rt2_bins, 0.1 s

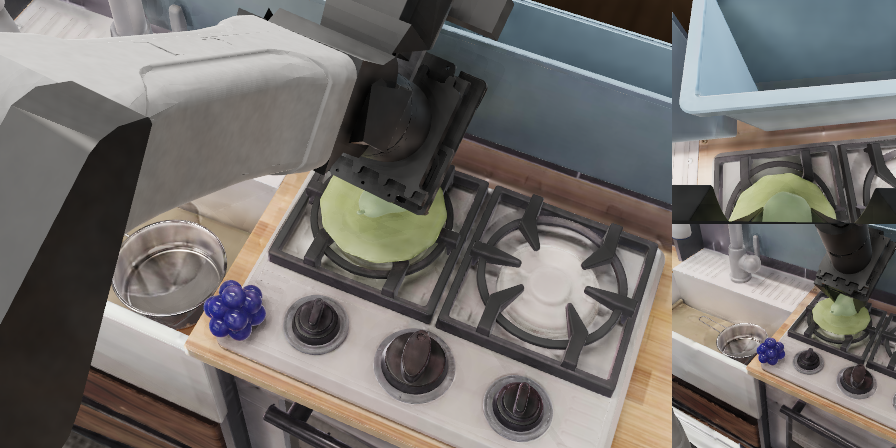R 391 -34 47, 60 -6 -80, -10 -99 0, 36. Camera 13 -162 606, 49 23 -84, 42 -91 0

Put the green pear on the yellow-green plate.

0 129 128 129 129 127 127 41
